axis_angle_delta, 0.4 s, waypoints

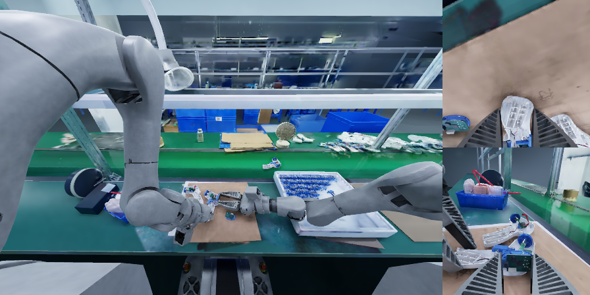R 293 29 38, 32 90 -28, 95 -32 6, 40. L 220 89 27, 46 -22 -86, 39 92 -2, 41. Base. Camera -113 27 617, 84 0 -55, 0 -100 0

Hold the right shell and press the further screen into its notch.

right position: -0.4 -0.2 -0.1; rotation: -0.67 0.70 -0.26 1.4; gripper: 3.4
left position: 0.0 0.1 0.0; rotation: 0.39 0.72 0.58 0.5; gripper: 3.4
base: -0.1 0.0 0.0
